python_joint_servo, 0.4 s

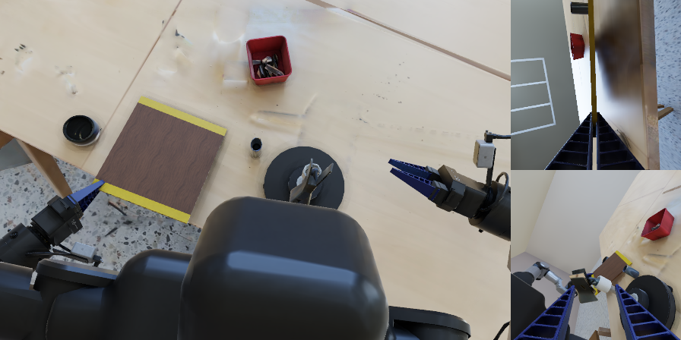R joints 5 -49 -14 -92 -141 83 -126, 300 -229 220, 33 94 3, 52 -16 -84, 55. L joints -9 95 -96 -104 -117 75 12, 209 345 86, 77 -56 -30, -25 18 -95, 7. Camera 92 -1 983, 21 3 -98, 14 -99 0
right.servo_j([0.082, -0.854, -0.239, -1.605, -2.459, 1.456, -2.196])
right.gripper.move(0.055)
left.servo_j([-0.162, 1.666, -1.668, -1.814, -2.049, 1.306, 0.213])
left.gripper.move(0.007)

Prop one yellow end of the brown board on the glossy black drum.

right.servo_j([0.054, -0.864, -0.239, -1.555, -2.465, 1.482, -2.205])
right.gripper.move(0.056)
left.servo_j([-0.164, 1.690, -1.668, -1.842, -2.049, 1.296, 0.218])
left.gripper.move(0.000)
